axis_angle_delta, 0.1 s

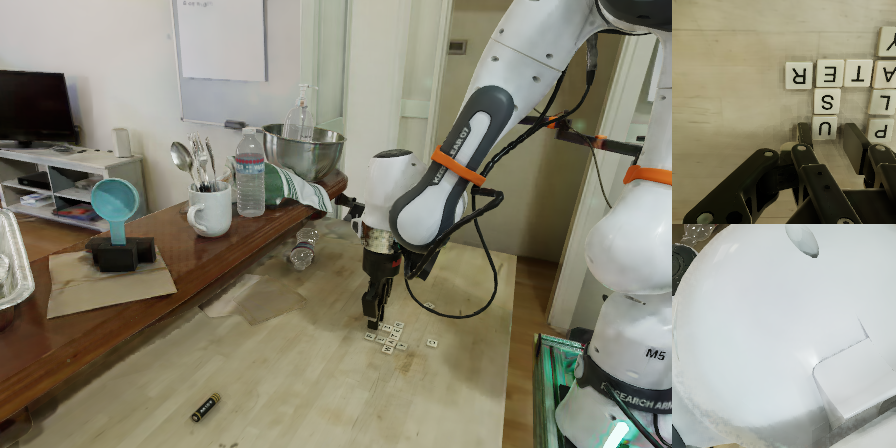R 408 -64 17, 1 0 -100, 1 100 0, 31. Camera 223 634 518, 35 -86 -38, -92 -39 5

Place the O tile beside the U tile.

position: -2.0 0.1 2.5; rotation: -0.32 0.55 0.77 0.8; gripper: 3.1
